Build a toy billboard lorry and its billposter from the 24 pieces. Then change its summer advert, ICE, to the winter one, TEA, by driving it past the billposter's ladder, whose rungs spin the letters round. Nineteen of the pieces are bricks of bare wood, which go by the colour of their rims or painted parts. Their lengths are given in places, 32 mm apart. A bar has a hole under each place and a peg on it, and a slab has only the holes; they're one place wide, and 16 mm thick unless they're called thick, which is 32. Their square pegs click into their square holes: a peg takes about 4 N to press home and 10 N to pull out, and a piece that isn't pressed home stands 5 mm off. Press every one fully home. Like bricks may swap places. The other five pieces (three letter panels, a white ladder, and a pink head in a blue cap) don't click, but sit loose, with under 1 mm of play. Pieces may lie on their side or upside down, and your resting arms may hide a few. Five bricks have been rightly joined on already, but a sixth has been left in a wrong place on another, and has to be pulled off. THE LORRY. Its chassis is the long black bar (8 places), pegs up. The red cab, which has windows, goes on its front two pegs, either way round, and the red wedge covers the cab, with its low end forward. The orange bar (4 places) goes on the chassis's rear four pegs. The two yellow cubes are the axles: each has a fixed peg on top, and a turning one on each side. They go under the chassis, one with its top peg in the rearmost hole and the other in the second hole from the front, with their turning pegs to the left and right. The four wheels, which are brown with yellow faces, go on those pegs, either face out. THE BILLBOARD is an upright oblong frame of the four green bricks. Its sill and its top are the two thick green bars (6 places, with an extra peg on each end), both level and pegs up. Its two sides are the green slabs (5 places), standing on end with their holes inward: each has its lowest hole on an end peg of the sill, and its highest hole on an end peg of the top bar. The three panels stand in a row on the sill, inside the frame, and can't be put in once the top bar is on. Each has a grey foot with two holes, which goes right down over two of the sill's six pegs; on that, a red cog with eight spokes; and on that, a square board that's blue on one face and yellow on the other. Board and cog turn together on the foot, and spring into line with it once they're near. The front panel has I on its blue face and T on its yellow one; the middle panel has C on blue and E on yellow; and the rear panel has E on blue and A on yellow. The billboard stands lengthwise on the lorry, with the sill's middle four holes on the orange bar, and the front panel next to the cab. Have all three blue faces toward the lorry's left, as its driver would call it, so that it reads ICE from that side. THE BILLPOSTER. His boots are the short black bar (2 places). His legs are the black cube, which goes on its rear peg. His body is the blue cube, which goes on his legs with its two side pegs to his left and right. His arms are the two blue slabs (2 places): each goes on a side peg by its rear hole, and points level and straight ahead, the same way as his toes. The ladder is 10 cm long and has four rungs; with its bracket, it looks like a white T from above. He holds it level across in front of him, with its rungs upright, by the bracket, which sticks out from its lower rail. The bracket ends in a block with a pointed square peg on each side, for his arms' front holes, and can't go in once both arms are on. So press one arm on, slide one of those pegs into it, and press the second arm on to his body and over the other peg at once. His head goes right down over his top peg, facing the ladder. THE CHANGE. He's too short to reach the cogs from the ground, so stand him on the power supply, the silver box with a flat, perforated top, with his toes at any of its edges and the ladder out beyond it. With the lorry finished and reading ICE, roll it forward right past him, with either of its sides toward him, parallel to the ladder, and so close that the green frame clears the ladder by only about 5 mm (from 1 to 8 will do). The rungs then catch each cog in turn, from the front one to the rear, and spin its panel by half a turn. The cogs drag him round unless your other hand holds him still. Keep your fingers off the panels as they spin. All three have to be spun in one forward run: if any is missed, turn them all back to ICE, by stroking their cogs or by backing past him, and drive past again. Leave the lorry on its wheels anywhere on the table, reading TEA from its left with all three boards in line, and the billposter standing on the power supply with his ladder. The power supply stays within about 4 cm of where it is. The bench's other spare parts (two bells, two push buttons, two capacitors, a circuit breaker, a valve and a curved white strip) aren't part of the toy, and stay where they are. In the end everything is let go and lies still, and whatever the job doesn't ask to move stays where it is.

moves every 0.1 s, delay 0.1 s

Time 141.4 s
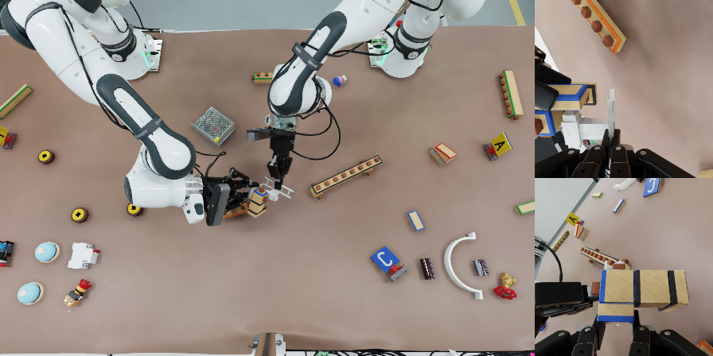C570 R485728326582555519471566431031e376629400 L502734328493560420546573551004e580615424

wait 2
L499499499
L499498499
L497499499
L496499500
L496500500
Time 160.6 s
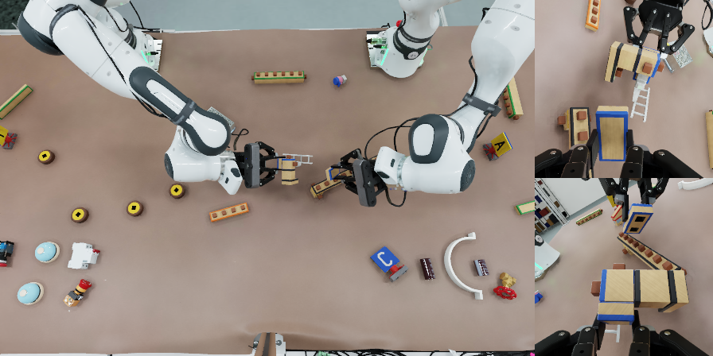C570 R507733349584549523500543410031e382631400 L540724340434569531484447583030e628611409

R502500499 L469495506492505515490
L472494504493504514490
R497498500 L471493504493504514490
R497498501 L474494503494502513490
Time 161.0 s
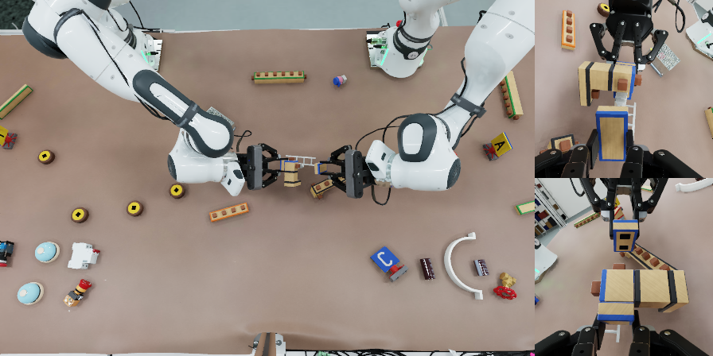C570 R508733348584549523499543410031e383632400 L533724343430564532497453588030e629613408

R497498501 L477495501497500510490
R497499501 L480497500499499508490
R497499501 L482497499500498506490
R497499501 L483496498500497505490
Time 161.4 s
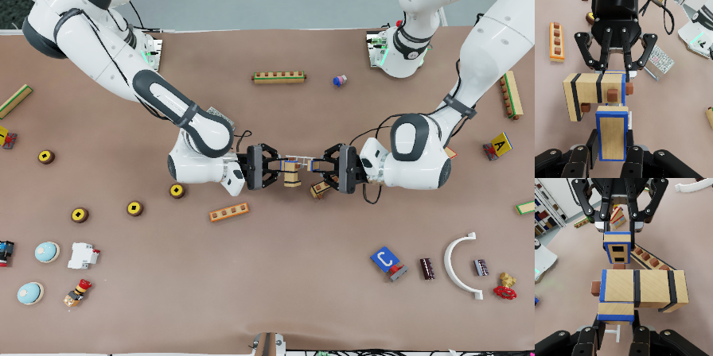C570 R508733348584549523499543410031e383632400 L529725345428561532502456590030e629614406

R497499501 L482496497500497505490
R497499501 L482496498500497505490
R497499502 L481497498500497505490
R497499502 L484496498500497505490
